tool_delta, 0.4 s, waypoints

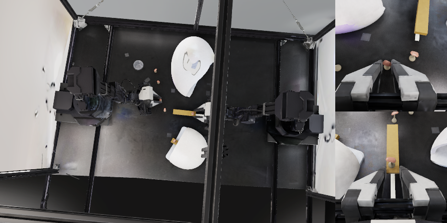R 115 1450 205, -80 60 9, 10 -2 99, 22. L -55 1461 273, 77 64 5, 7 -1 -100, 14. Camera 1488, -1 99 15, 100 1 0

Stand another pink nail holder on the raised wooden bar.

R499500500500500500478 L534509494500501501486
